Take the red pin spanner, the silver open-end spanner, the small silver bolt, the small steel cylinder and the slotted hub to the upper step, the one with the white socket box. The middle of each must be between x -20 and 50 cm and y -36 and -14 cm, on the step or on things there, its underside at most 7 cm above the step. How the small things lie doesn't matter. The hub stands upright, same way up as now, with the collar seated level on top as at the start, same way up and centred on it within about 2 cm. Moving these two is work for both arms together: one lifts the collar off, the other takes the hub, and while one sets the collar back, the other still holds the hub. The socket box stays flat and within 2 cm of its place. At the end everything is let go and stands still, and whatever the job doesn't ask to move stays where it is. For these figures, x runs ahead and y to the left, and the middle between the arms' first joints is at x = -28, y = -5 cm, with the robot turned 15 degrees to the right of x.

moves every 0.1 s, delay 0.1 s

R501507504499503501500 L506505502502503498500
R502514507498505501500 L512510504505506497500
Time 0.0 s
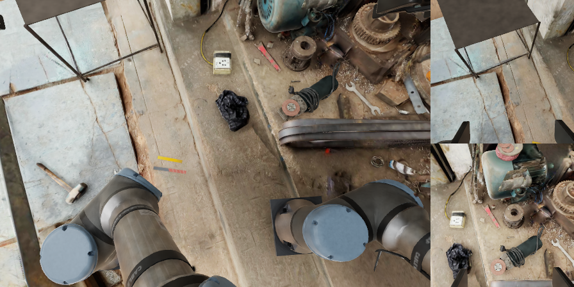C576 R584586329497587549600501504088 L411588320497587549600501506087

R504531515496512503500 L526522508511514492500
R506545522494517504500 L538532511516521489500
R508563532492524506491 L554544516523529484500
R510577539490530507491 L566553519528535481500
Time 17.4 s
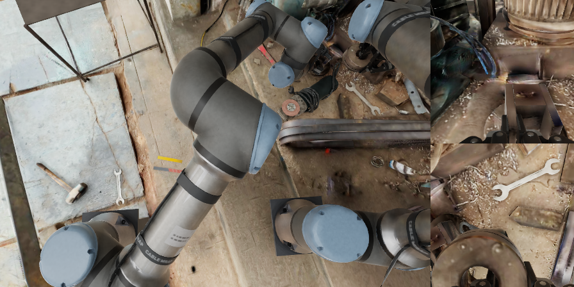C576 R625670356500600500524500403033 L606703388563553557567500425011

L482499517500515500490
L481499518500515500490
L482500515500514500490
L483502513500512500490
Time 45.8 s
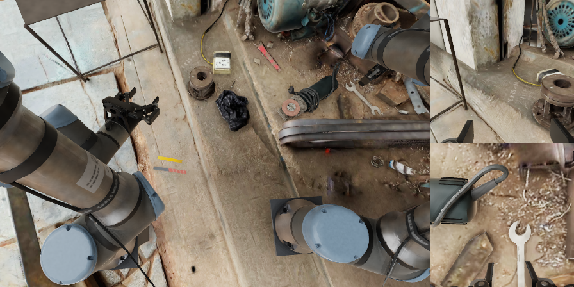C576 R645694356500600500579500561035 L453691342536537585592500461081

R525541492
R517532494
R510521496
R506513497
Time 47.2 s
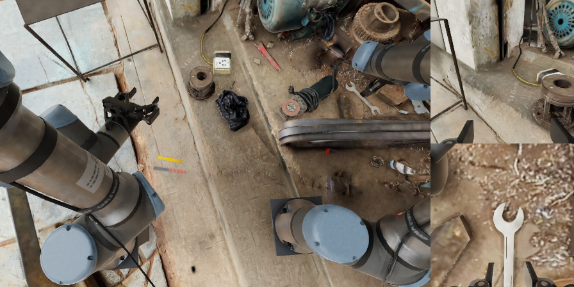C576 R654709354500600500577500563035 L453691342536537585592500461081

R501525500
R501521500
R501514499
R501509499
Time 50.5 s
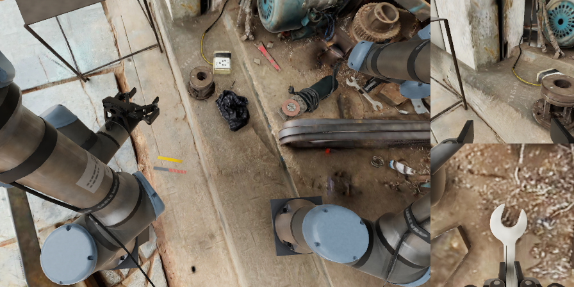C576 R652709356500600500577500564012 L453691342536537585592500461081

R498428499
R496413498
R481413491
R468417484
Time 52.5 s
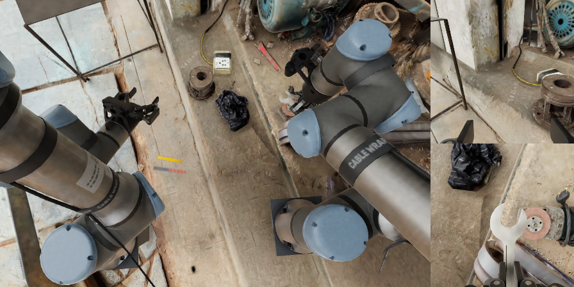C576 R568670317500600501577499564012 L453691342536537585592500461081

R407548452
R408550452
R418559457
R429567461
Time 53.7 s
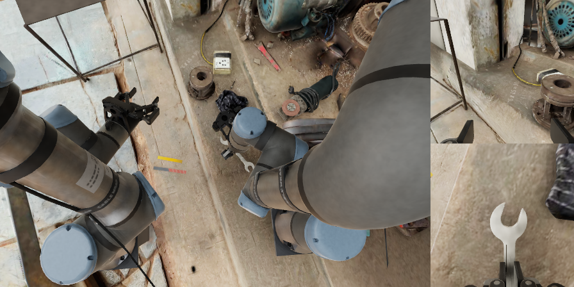C576 R529719298500600501577499564012 L453691342536537585592500461081

R503524498499500499517
R503514499499500500517
R502507500500500500517
R501504500500500500517
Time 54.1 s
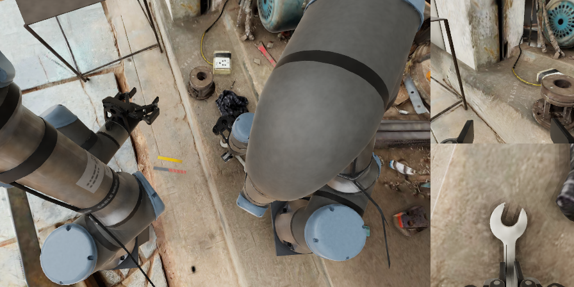C576 R529726298500600500577499564012 L453691342536537585592500461081

R501502500500500500515
hold
hold
hold
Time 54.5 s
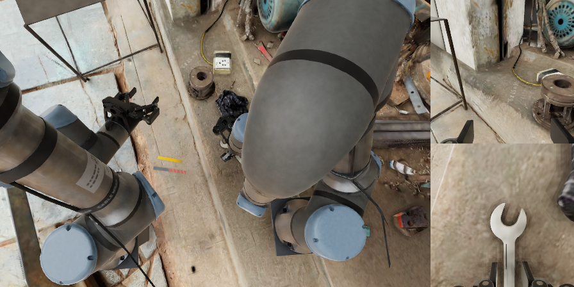C576 R529727298500600500577500564029 L453691342536537585592500461081

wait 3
R500492500
R500485500
R500468500
R500454500
R502449508502504500500
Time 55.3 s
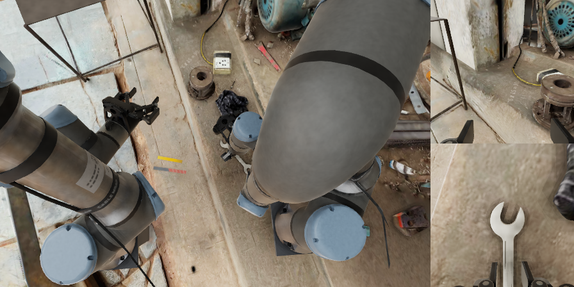C576 R529724298500600500577499564028 L453691342536537585592500461081

R504448515504507500500
R510459536509516499500
R514470554514524499500
R519479575519533498505
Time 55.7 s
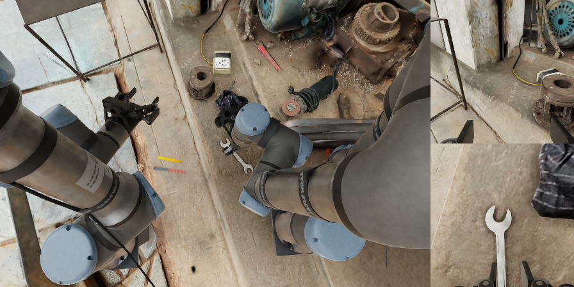C576 R530712301501600503580497559028 L453691342536537585592500461081

R523485590523539498505
R526488600525544498507
R528490606527546498507
R529491608528548498507
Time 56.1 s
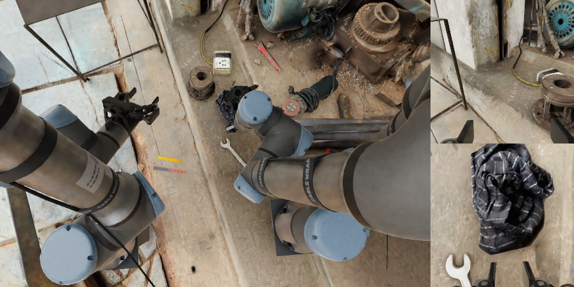C576 R536708321507598520594487531032 L453691342536537585592500461081

R530491609528548498500
R530491609528548497505
R530491610528548497500
R530491609528548497505
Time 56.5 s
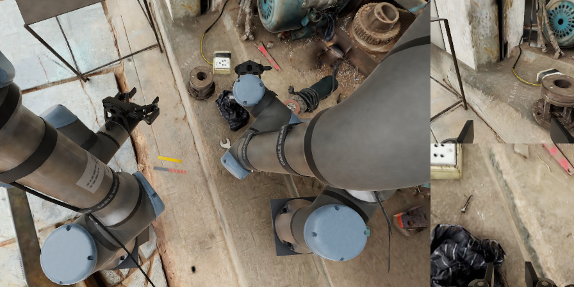C576 R543706347520591537598483489037 L453691342536537585592500461081

R530491609528548497500
R530491608528548498505
R530491607528547498505
R532496598524540498500
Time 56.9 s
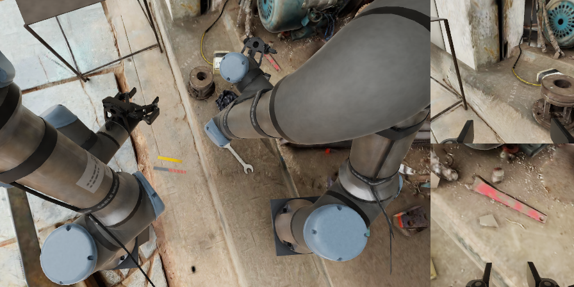C576 R550704374539581544584488448041 L453691342536537585592500461081

R533502590519532498500
R532508574513521499500
R530512560508513499500
R524512544504507500500
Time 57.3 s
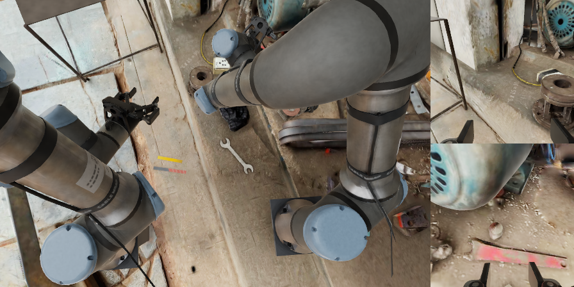C576 R557704395553572544566497425044 L453691342536537585592500461081

R518511532502503500500
R512507520
R507504512
R503502506
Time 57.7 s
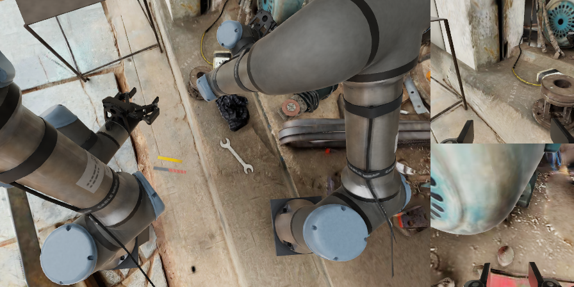C576 R562707404555571544563499422044 L453691342536537585592500461081

R501501503
R500500502
hold
hold
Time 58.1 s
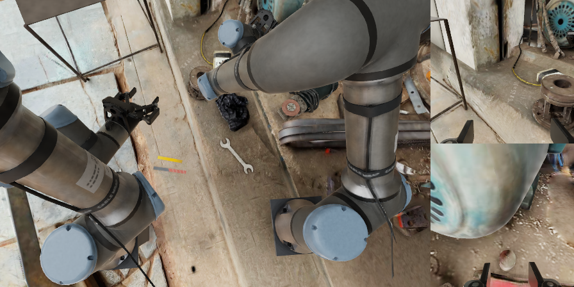C576 R563707405555571544563499422044 L453691342536537585592500461081

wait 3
R503504503
R506508506
R511515510
R515519512
R514519512
R513516510
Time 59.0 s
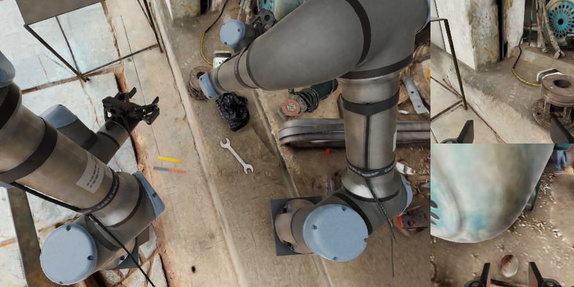C576 R565710407555571544563499422044 L453691342536537585592500461081

R509511507
R506507504
R503504502500500500460
R501502501500500500460
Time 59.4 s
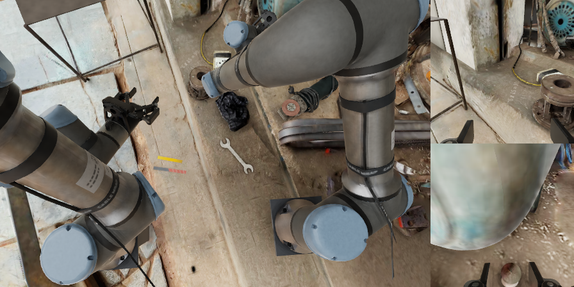C576 R567713409555571544563499422044 L453691342536537585592500461081

R501501500500500500460
hold
R500500500500500500464
R500500500500500500479
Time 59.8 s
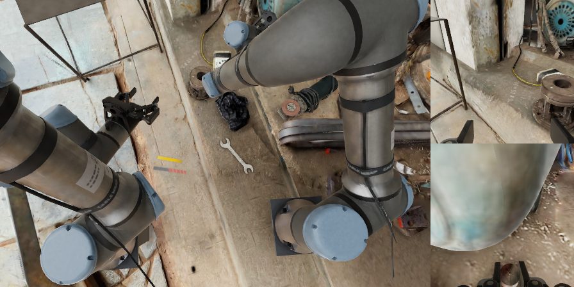C576 R568713409555571544563499422021 L453691342536537585592500461081

R498494498500500500480
R496488497500500500480
R495485496
R494483495
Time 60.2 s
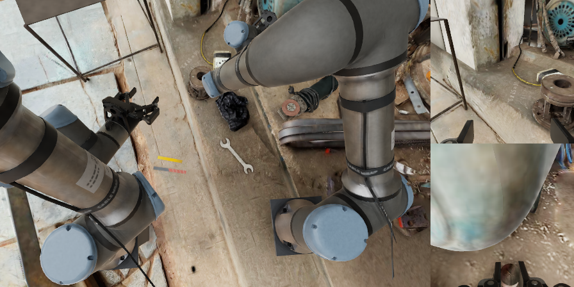C576 R568713409555571544563499422021 L453691342536537585592500461081

R496486496
R497490497
R498494498
R499496499
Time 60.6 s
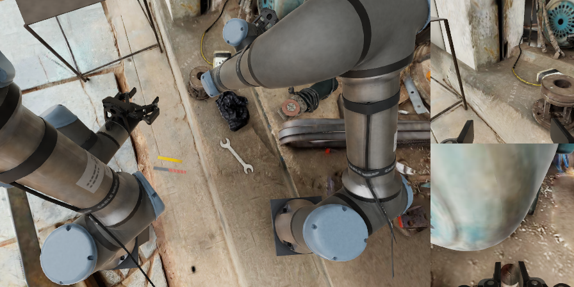C576 R567710408555571544563499422021 L453691342536537585592500461081

R499497500
R499498500
hold
hold
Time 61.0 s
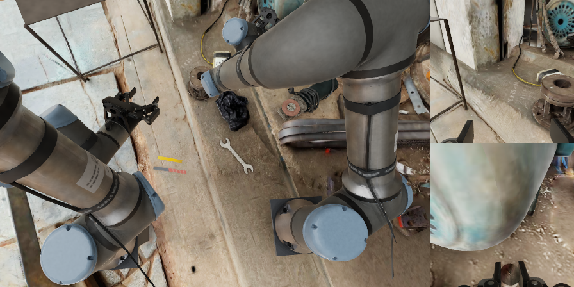C576 R566709408555571544563499422021 L453691342536537585592500461081

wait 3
R496496498
R491492497
R478482493
R467474490500501500490
R451474492500505500490
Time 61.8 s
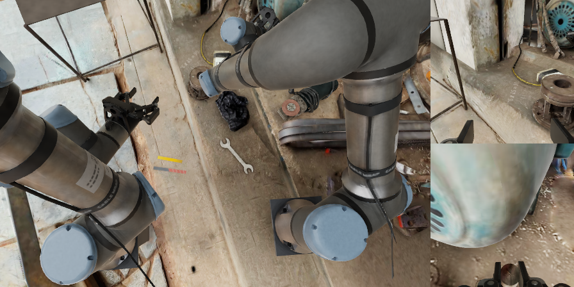C576 R564707407555571544563499422021 L453691342536537585592500461081

R439477494500509500490
R426488504500516500490
R416499511501522500490
R409509517501527500490
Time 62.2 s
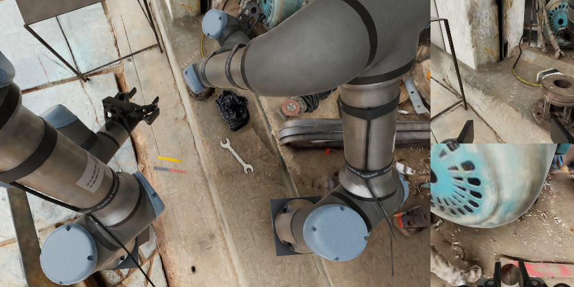C576 R550702406558571540557499418021 L453691342536537585592500461081

R405517520500530499490
R408518520500530499490
R412519520500529499490
R425521516500525499490
